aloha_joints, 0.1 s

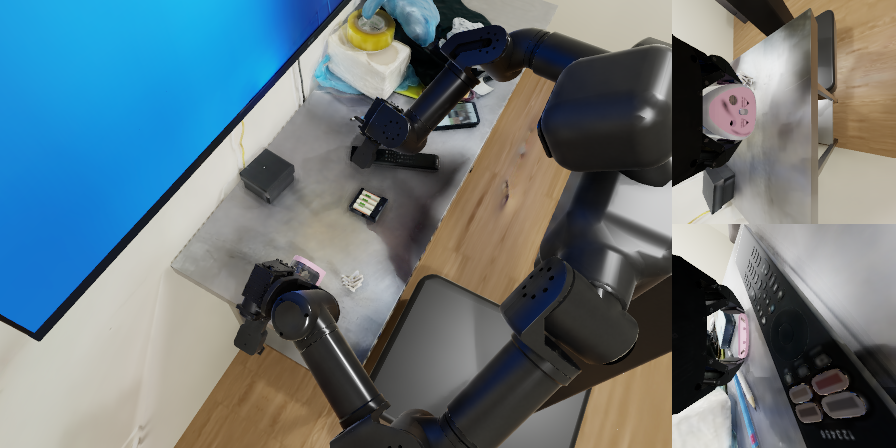R joints -77 -18 125 -77 8 81 86, 454 -298 12, -17 -64 -75, 97 -25 0, 70. L joints -25 53 -28 -102 178 -28 83, 443 260 90, -1 -51 -86, 100 0 -1, 77. Camera 174 574 1059, 25 -43 -87, -87 -50 0
[-0.428, 0.928, -0.497, -1.784, 3.105, -0.484, 1.456, 0.71, -1.337, -0.321, 2.176, -1.341, 0.145, 1.408, 1.498, 0.65]

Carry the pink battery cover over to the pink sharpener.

[-0.428, 0.928, -0.497, -1.784, 3.105, -0.484, 1.456, 0.59, -1.357, -0.328, 2.184, -1.368, 0.146, 1.416, 1.511, 0.56]
